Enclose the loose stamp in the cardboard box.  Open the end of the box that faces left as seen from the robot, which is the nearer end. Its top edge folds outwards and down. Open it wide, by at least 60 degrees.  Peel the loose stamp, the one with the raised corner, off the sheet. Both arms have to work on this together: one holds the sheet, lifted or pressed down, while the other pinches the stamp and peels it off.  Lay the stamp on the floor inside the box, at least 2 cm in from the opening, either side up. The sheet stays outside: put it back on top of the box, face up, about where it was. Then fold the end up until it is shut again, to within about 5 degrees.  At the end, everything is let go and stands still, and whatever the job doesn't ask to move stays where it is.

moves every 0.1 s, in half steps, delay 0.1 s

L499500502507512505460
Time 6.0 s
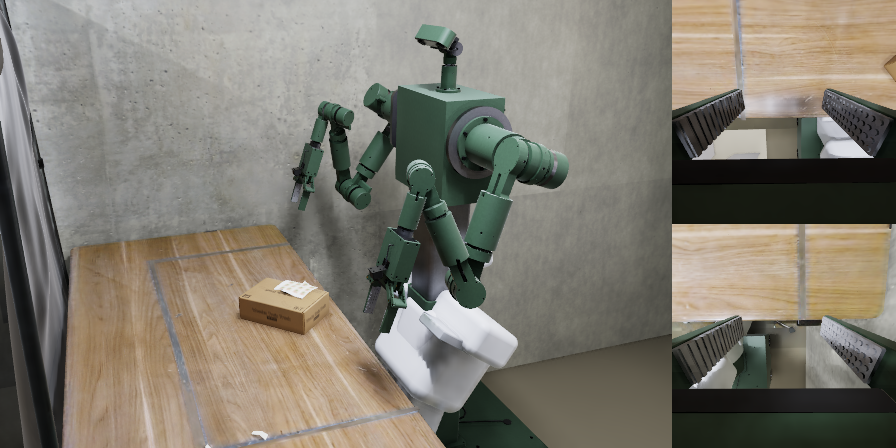C520 R465689802471595489469501595087e509676825 L521688591472596491467500595087e576671605

L499500502516526510460
L500500500517528511460
L500500500517526511460
L500500500517526511465
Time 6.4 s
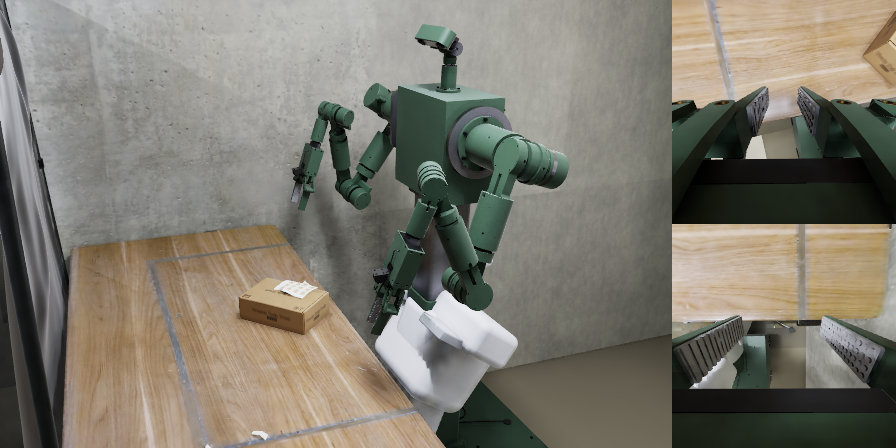C520 R465689802471595489469501595087e509676825 L520688592465593510489485598022e579672603

L499498502516528510479
L499498502516528510500
L500500500517526511500
L501500498511514506500
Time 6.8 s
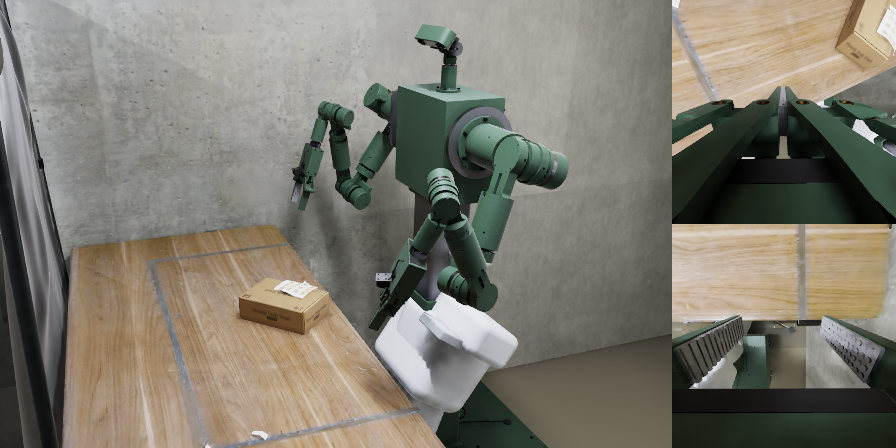C520 R465689802471595489469501595087e509676825 L520688592462587530513473595000e581671601

hold
hold
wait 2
L487500512502508501500e496498499
L453506547506524506500e492496499
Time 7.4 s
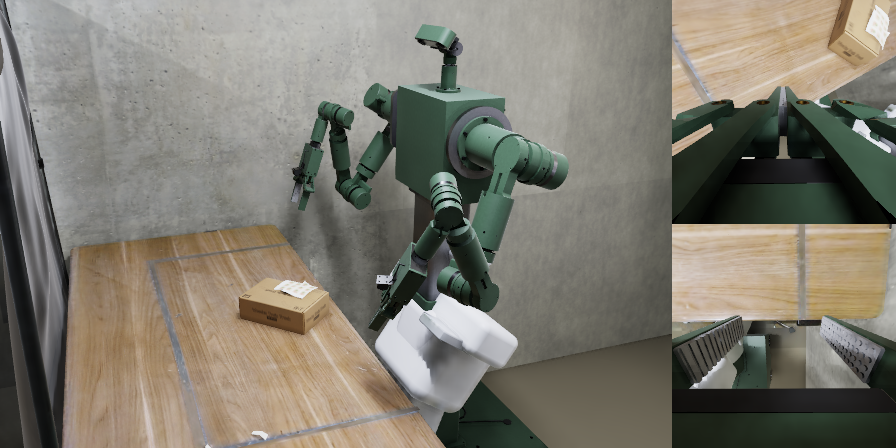C520 R465689802471595489469501595087e509676825 L519687593462587533516471594000e581671600

L418514592514542514500e489496500
L404520635522556516500e484494498
L408524665528558517500e481492500
L423528676531552513500e479492499
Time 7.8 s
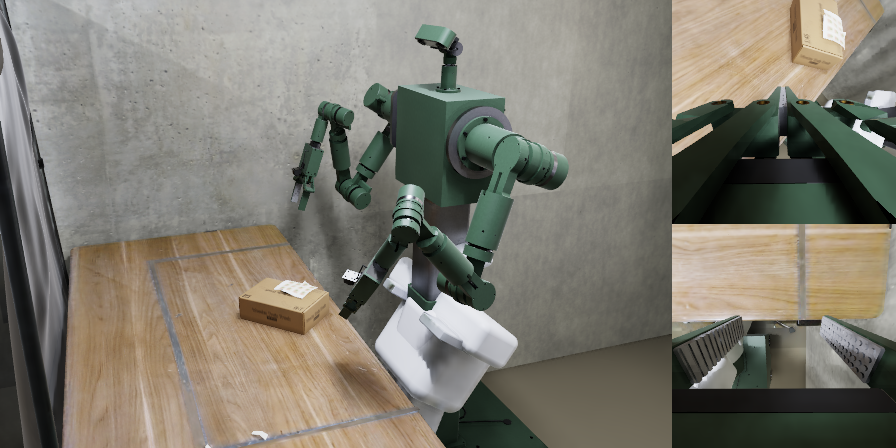C520 R465689802471595489469501595087e509676825 L499691622470574560555462575000e578669599

L443530669532542512500e480492501
L461530643529530508500e484494503
L476528608521520506500e487494502
L488518562512510502500e491496501
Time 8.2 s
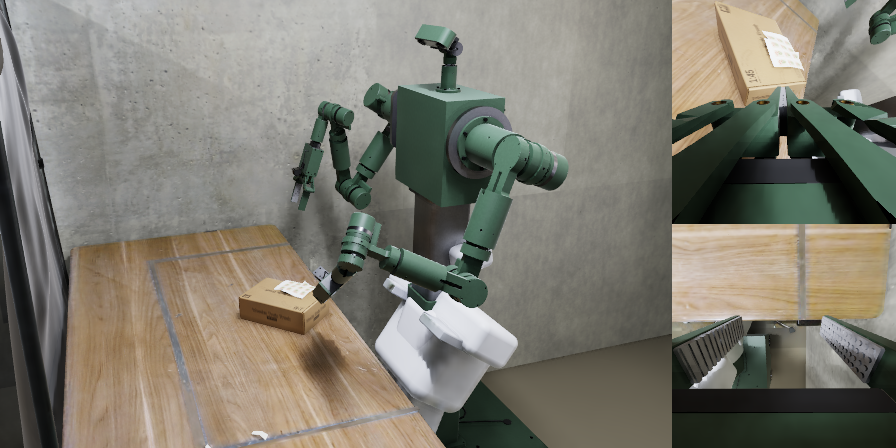C520 R465689802471595489469501595087e509676825 L488698654482557580574454549000e574668600

L499508521e496498501
hold
hold
hold
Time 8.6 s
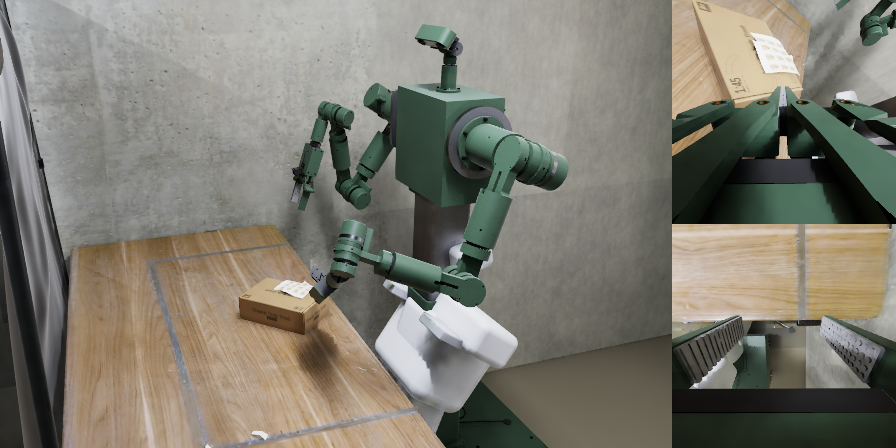C520 R465689802471595489469501595087e509676825 L488699656483556581574453548000e573668600

hold
L487506506e490496505
L463520521500498500500e477494515
L462522522e479494518
L485510512e491498507
hold
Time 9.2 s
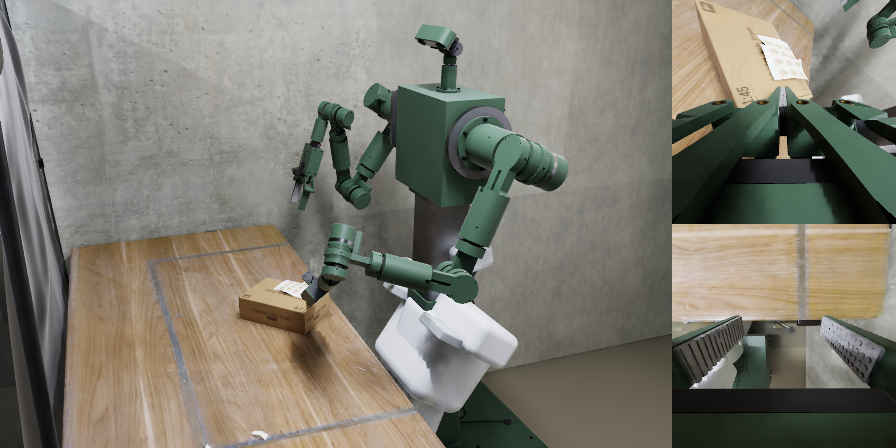C520 R465689802471595489469501595087e509676825 L482702660483556581574453548000e570667602

hold
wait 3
L500504500
L500506500
L500504500
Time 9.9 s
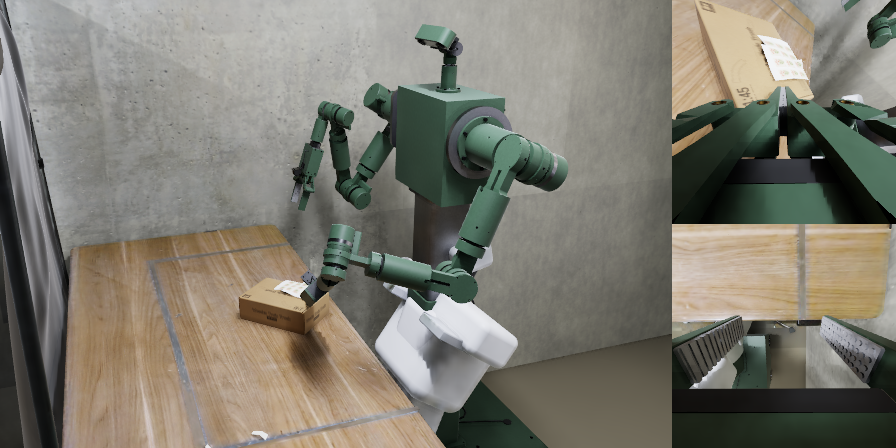C520 R465689802471595489469501595087e509676825 L482703660483556581574453548000e570667602

L500504500
L500506500
hold
hold
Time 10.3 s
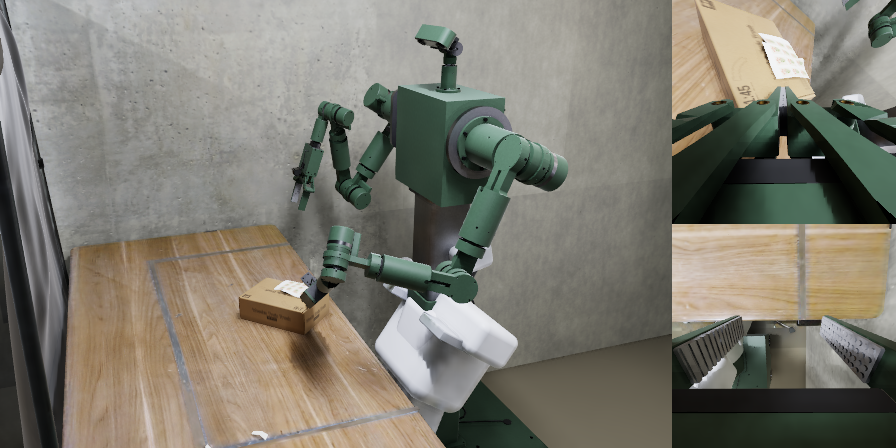C520 R465689802471595489469501595087e509676825 L482703660483556581574453548000e570667602

L500504500
hold
L500504500
L500504500
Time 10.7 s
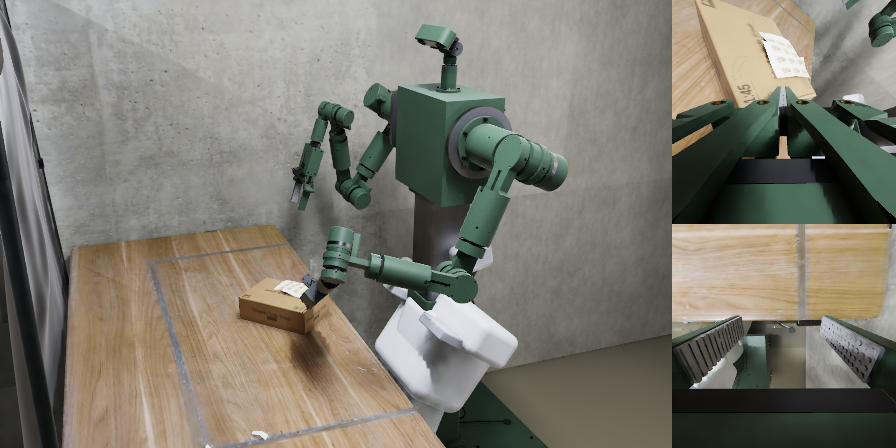C520 R465689802471595489469501595087e509676825 L482704660483556581574453548000e570667602

L500504500
L500506500
L500506500
L500500500
